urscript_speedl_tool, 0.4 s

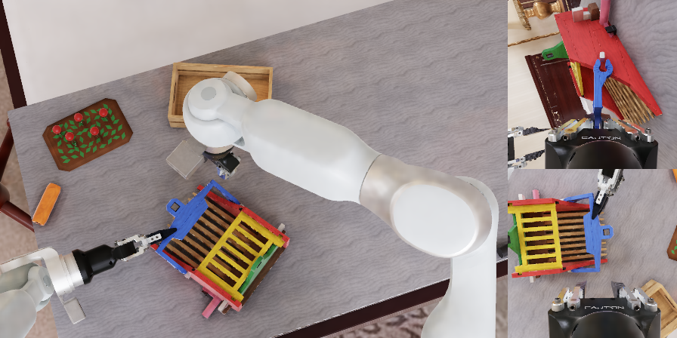R -74 1184 412, -7 100 6, -74 -9 66, 41. L -161 1296 319, 89 17 42, -28 94 21, 10. Camera 1458, 0 95 33, 100 0 0

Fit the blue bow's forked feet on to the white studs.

speedl(in_tool([0.000, 0.000, 0.000, 0.00, 0.00, 0.00]), a=5) # right
rq_move(149) # right
speedl(in_tool([0.017, -0.001, 0.010, 0.00, 0.00, 0.00]), a=5) # left
rq_move(255) # left
